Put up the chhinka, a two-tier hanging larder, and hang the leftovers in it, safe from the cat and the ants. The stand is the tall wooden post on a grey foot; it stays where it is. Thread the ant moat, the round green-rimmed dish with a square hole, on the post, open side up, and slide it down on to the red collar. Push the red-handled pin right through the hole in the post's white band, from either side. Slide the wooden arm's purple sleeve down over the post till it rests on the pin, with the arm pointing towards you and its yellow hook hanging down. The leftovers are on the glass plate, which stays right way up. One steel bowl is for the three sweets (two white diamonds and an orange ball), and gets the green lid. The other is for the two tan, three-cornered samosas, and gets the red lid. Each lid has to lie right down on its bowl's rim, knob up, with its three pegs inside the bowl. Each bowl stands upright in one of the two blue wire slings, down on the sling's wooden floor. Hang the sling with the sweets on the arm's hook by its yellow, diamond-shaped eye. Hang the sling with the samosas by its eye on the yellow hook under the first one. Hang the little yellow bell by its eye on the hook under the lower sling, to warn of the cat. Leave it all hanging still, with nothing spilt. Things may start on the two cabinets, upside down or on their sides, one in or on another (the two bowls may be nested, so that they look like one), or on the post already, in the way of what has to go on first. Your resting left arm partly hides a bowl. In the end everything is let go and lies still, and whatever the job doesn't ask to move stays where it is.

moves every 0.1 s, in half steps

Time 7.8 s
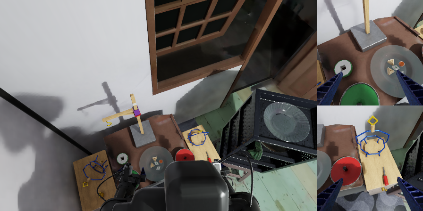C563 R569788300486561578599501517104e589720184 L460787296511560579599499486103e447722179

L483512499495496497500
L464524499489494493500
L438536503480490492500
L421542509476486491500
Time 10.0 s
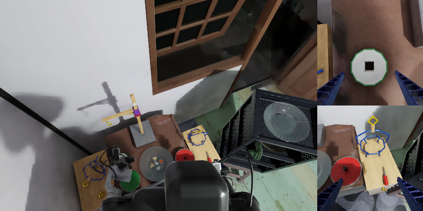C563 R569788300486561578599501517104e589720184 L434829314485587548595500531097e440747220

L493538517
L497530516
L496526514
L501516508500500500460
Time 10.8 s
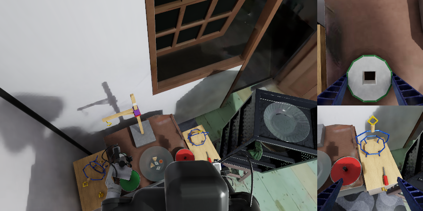C563 R569788300486561578599501517104e589720184 L432836317484587547595500531076e438748225

L503500501500500500460
L500482500
L500464500
L499446503
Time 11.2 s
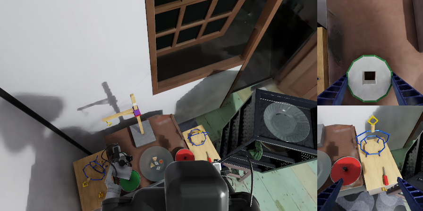C563 R569788300486561578599501517104e589720184 L433831317485587547595500531076e437747225

L498436501
L496444501
L496456501
L496478499
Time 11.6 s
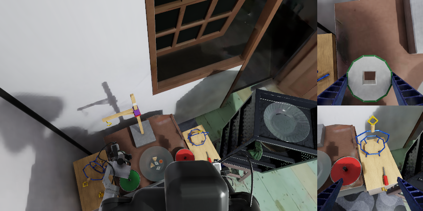C563 R569788300486561578599501517104e589720184 L433821317485587547595500531076e435746223

L496492501
L497500497
L497500497
L497500497
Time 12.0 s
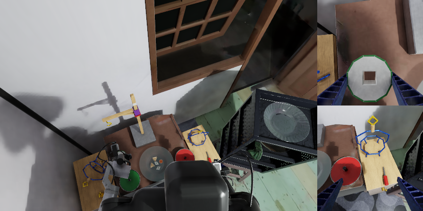C563 R569788300486561578599501517104e589721184 L433821317485587547595500531076e435746222

hold
hold
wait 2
R488492508496494508500 L510478497511502494490
R474486517490490516500 L519456494520502489490
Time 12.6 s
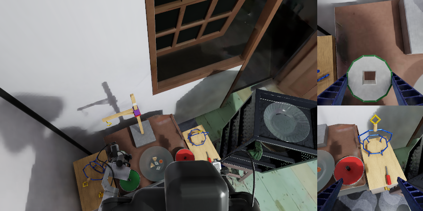C563 R567787300481563576598507519104e593721187 L434818317487585552595496530076e434745219

R459472530487484525500 L520448491523500488490
R446464534485478532500 L523446493525500488490
R440460534483478533500 L526438489529502484490
R435460532481480533500 L528432489530502484490
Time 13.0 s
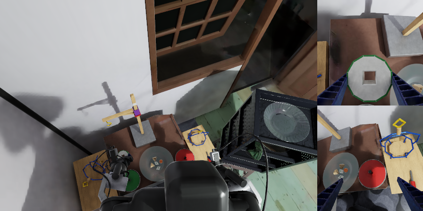C563 R554781306455564563589534529104e611725203 L440806315496573568594480526076e434740206

R423458523482480535500 L523436488529502486490
R417460516482482535500 L524444490525502488490
R410460502480488536495 L522444489525500488490
R406458490479492534495 L524440490527500487490
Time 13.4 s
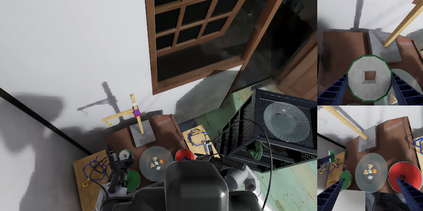C563 R536772307433557548573561531101e617729219 L445793314504558581592466520076e436733194

R405452480481496531500 L529432486530502484490
R408448475483498531500 L536420486536504480490
R409440473482496529500 L530432484530502484490
R412438474482496529500 L527446485525502486490
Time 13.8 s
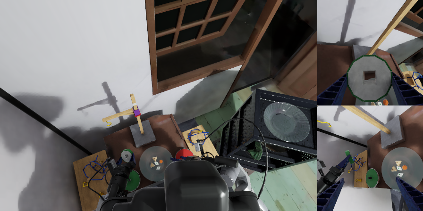C563 R517761302421547539557579522099e611736225 L452778311511537592587452508076e436725186

R415430479480494530500 L528442489527502485490
R418428480478492528500 L528436489529502484490
R421422490478492528500 L527444487527502485490
R424420491474490530500 L523452488525502486490
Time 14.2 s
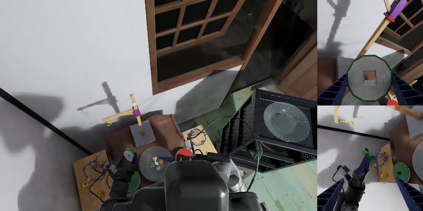C563 R501745299410534528538592508099e603743235 L458764309516515598581442496076e436721182

R430422498475488527500 L525450488525502486490
R433424501475488527500 L527444487527502485490
R451440503480492521500 L527444487527502485490
R465458503486494515500 L523448488525500488490
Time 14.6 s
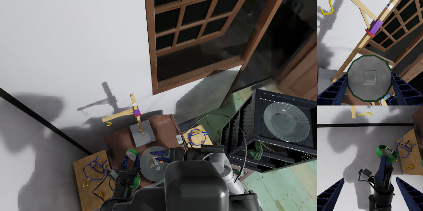C563 R489731299404521517521598494099e595746246 L463752307518493598575436482076e437721182

R482480502494496506500 L525442488527500485490
R494494500 L530434488530502484490
L529438491529502484490
L527446491527502485490
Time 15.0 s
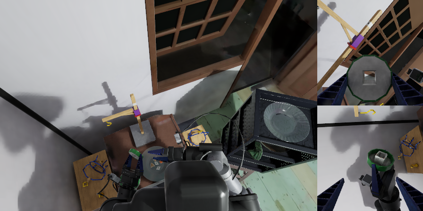C563 R487730299403520515519598493099e593747248 L469739304517471594567434468076e439723182

L523452493523502488490e502518514
L519456494520502489490
L511476496513500494490
L504494499
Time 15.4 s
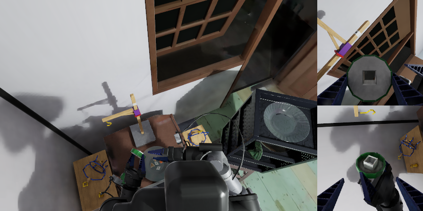C563 R487730299403520515519598493099e593747249 L472732303515460590563434460076e440726184

hold
hold
hold
R482506504
R465512507
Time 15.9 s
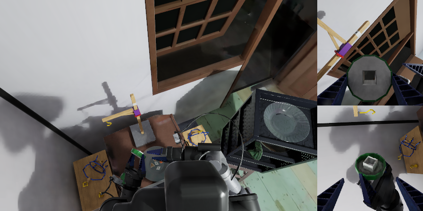C563 R485731299403520515520598493099e591747249 L472732303515459590563434460076e440726184

R456512508
R458510507
R468508504500502500500e497498518
R474506504e508494518
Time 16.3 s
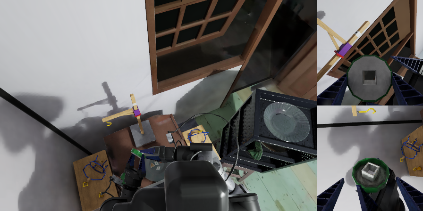C563 R477732301403520516519598493099e587748252 L472732303515459590563434459076e440726184

R478508503
R482506504
R487504504
R489502504e509494514
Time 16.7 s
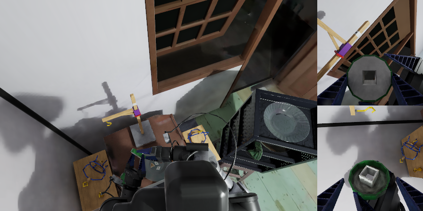C563 R474733301403520516519598493099e586748254 L472732303515459590563434459076e440726184

R489502504e514492517
R490504503
R492504502
R490502503
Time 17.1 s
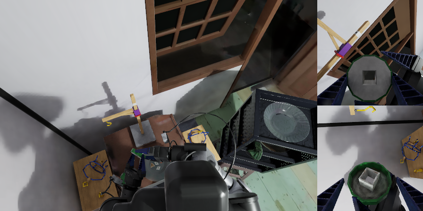C563 R472734301403521516520598493099e587747257 L472732303515459590563434459076e440726184

R492502502
R496500501499500503460e511494509
R499500503501500502460e513494508
R501504502500500500460
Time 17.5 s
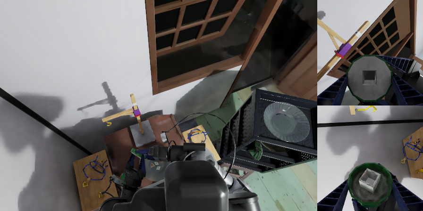C563 R471734301403520516519598493076e588746258 L472732303515459590563434459076e440726184

R501502502500502500460
R501502502500502500460
R501500502500500500460
hold
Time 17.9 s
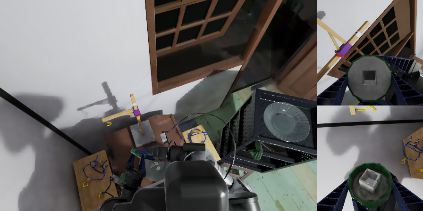C563 R471734302403520516519598493076e588746258 L472732303515459590563434460076e440726184

hold
hold
hold
L500500500500502500522
L500500500500502500522
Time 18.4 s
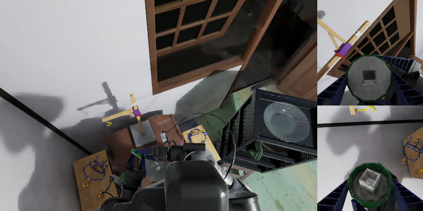C563 R471734302403520516519598493076e588746258 L472732303516459590563434459086e440726185

L500500500500500500518
hold
hold
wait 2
L496510480
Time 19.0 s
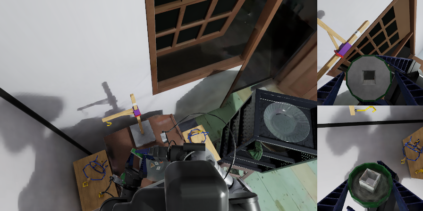C563 R471734302403520516519598493076e588746258 L472732302515459590563434459096e440726184

L491518461
L490534442
L485536433496502499500
R506506506511500494490e515492514 L458532442489506493500
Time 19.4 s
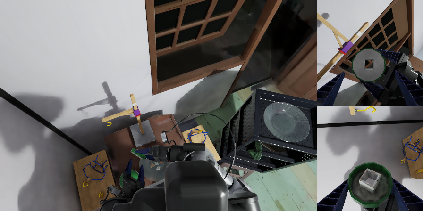C563 R471734302403520516520598494076e588746259 L468736291516459590561433459096e437720181

R511510513520500489490e521488520 L435524454486508488500
R513514521530500484490 L414508482482512485495
R515516527540500481490 L403498504477514482495
R513516527543500478490 L406484528476516478489
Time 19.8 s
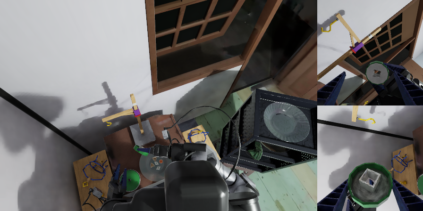C563 R474737308407527523531593517076e591743263 L450737289519470594547419465090e423707182

R509512527543500476490 L412482541476518476491
R500502527543500476490 L424480556476518476483
R496496527543502476490 L431480566475520474487
R487482525543500476490 L441478576475520474482
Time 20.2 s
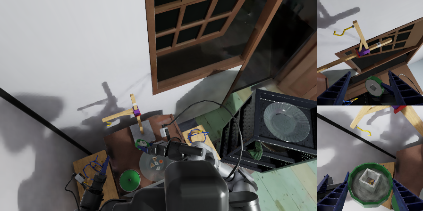C563 R475738315413535535548576544076e589741270 L434733301527483595524406477070e406694194

R481472525543500476490 L442482582474518477487
R478452535543500476490 L455484588476518478484
R476440535542498474490 L466488595479518480490
R484422547542498474490 L481492597484514482491
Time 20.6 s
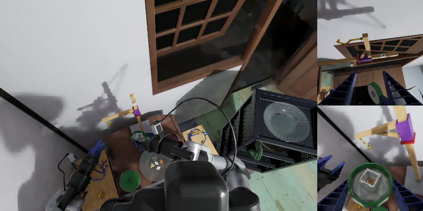C563 R471728323420538547560549563076e581734283 L426730320537494593504400492051e395685212

R492414553539498472490 L493496595485510486495
R510408562538498475490 L501502573489508491500
R520408563536496476490 L503500554494506496500
R537418568532496477490 L502504527
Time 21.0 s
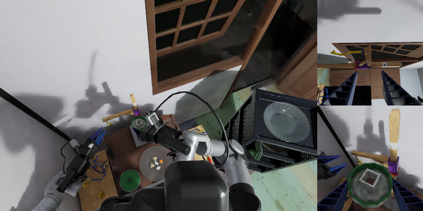C563 R474710335426539555564518574076e577718298 L426730333541497591497400498048e392686223

R542422564529496480490 L501500508
R538444553523498486490 L498504501
R527460538516498491490
R514484518507498496490
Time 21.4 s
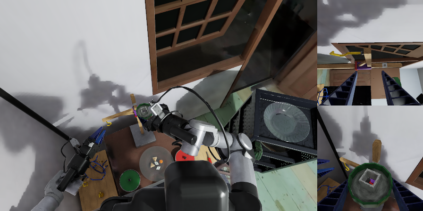C563 R480699344428537559563501577076e581708302 L426730334542498591497400499048e392686223

R504492507
hold
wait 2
L501492497504504507500
L501486497511510515500
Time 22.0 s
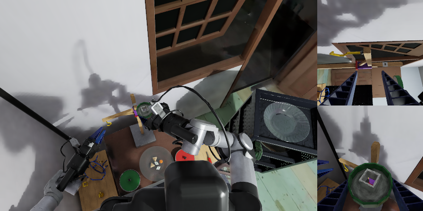C563 R480699345428537559563500577076e581708302 L426729333544497590501400497048e392685224

L501476496519516525500
L503470495521520531500
L503466495524522534500
L503464497526522534500
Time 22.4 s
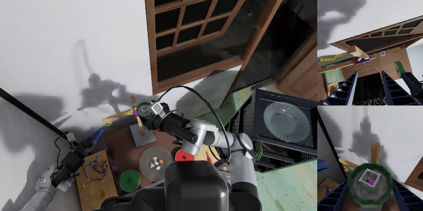C563 R480699345428537559563500577076e581708302 L428724332558496581522404480048e391681228

L503466497526522534500
L503464497526522536500
L506468504526522536500
L510472511524524534500
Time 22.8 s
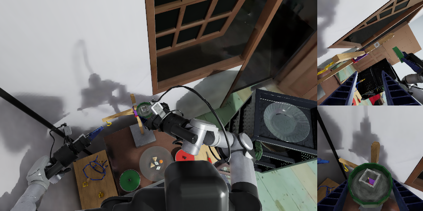C563 R480699345428537559563500577076e581708302 L429718332572499569539418458048e391679234

L514478518524524534500
L517480526526522534500
L521484533528522533505
L524486536525522532505
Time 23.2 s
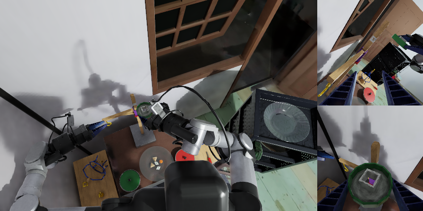C563 R481699345428537559563500577076e581708302 L433716337582509557550439438050e392682241

L525486538525524532500
L525486538526524534500
L525486538525522532500
L527486538525524532500
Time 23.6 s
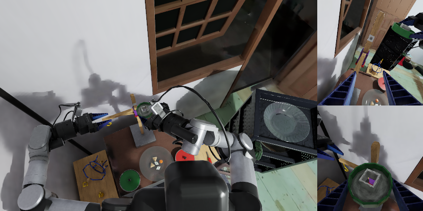C563 R481699345428537559563500577076e581708302 L438715344587522544549465420052e394686252

L531494538525524532500
L536496541525524532500
L551520540524522530500
L562538543524522528500
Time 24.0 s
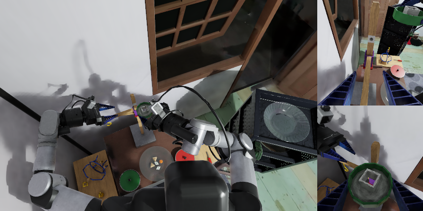C563 R481699345428537559563500577076e581708302 L446718352586536535541491409052e398688264

L556542530515516520500
L543526522510510511500
L522516510504506505500
L511504501
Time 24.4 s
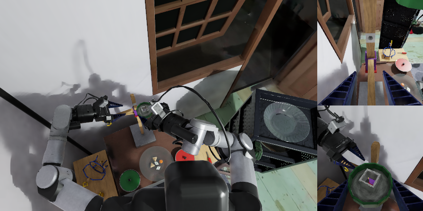C563 R481699345428537559563500577076e581708302 L453723356585541532535499406052e401691269

hold
hold
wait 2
L520508504
L539518509501502502500
